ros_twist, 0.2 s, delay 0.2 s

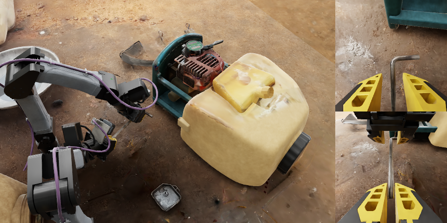R 208 95 64, 77 31 -56, 39 -92 3, 10. L 334 148 74, 37 16 -92, 38 -93 -1, 36. Camera 97 -489 986, 31 51 -80, 86 -52 0

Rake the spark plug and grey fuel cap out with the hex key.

right_twist: {linear: {x: -0.002, y: -0.002, z: 0.000}, angular: {x: 0.00, y: 0.00, z: 0.00}}
right_gripper: {position: 0.000}
left_twist: {linear: {x: -0.014, y: 0.032, z: 0.134}, angular: {x: -0.01, y: 0.00, z: 0.00}}
left_gripper: {position: 0.036}
